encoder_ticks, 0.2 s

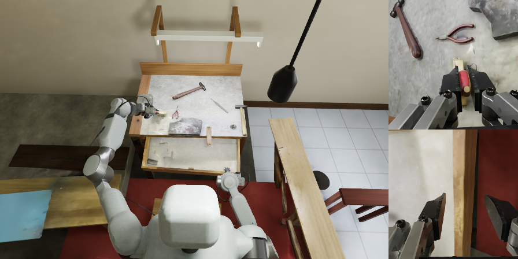R joints -59 69 12 118 97 28 85, 461 -188 -75, 50 -2 -87, -87 3 -50, 47. L joints -16 -55 36 -41 -7 -11 61, 782 242 118, 50 -48 -72, -83 -3 -56, 9. Camera -132 -18 1259, 57 2 -82, 3 -100 0
1377,2838,2180,3390,3153,2367,3015,47,1862,1418,2454,1577,1965,1920,2742,9

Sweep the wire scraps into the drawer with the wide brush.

1377,2838,2180,3390,3153,2367,3015,48,1896,1479,2450,1457,1958,1971,2729,0
